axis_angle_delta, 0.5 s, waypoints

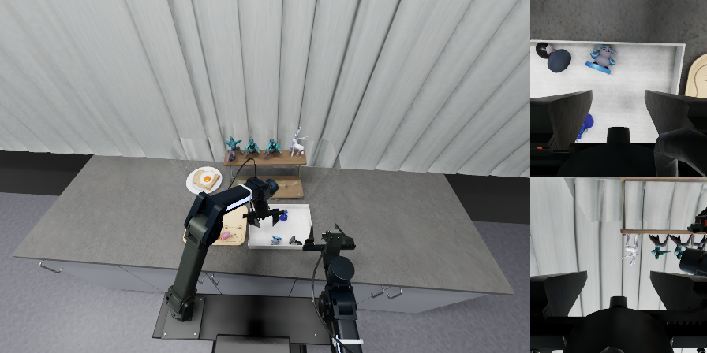R 244 -236 276, 100 3 -6, -3 100 -1, 84. L 320 -26 132, -13 -15 -98, -3 99 -15, 56. Camera -107 -34 987, 63 2 -77, 2 -100 0

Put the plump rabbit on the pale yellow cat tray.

right position: 0.0 0.0 0.0
left position: -0.6 -2.2 -3.4; rotation: -0.14 -0.04 -0.99 17.3; gripper: 5.7
